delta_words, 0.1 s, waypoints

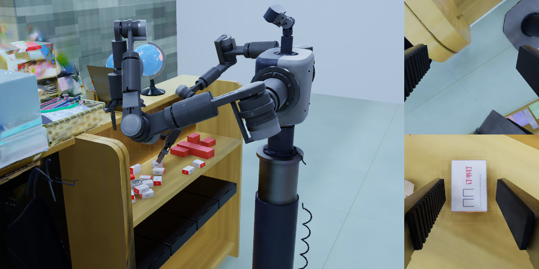R -202 845 1982, -49 87 2, 5 0 100, 47. L -263 512 1474, 2 100 0, 90 -2 43, 74. Camera 883, 0 34 94, 100 0 0

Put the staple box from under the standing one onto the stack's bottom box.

R left 7 down 16 near 1 tipaway 0 open 2 L right 0 tipaway 0
